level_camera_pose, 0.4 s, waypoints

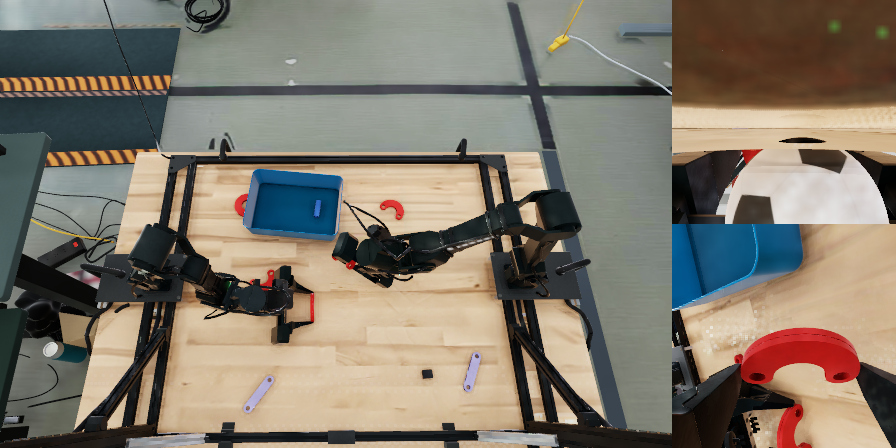R 31 960 318, -64 73 25, 69 69 -23, 71. L -62 1023 217, 89 45 2, -2 0 100, 72. Camera 1036, 1 92 40, 100 -1 0
R508740330436573525569569477071 L485756304589545502498500600072

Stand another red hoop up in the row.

R507738328434570527570571490031 L485756304589545502498500600031
